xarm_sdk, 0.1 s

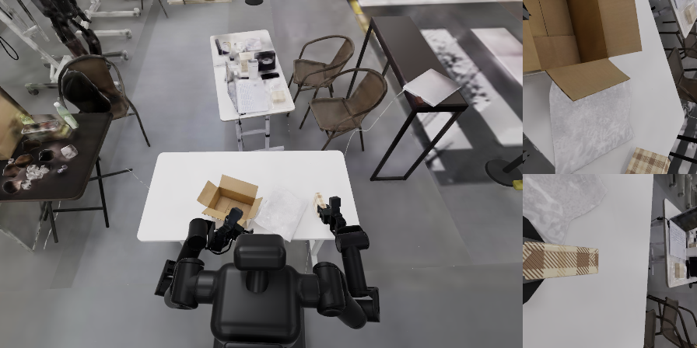R 480 -309 106, 80 23 -56, 25 -97 -4, 24. L 344 87 175, 63 -40 -66, -54 -84 -2, 107. Camera -178 -25 1359, 56 3 -83, 4 -100 -1
right.set_servo_cartesian([479.8, -309.3, 106.1, -176.4, -55.8, 11.4])
right.set_gripper_position(195)
left.set_servo_cartesian([343.9, 86.5, 174.6, -178.3, -48.4, -34.3])
left.set_gripper_position(850)

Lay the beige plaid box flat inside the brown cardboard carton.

right.set_servo_cartesian([477.5, -286.8, 125.7, -163.0, -53.4, 2.9])
right.set_gripper_position(153)
left.set_servo_cartesian([371.9, 53.6, 198.6, -177.9, -39.2, -42.8])
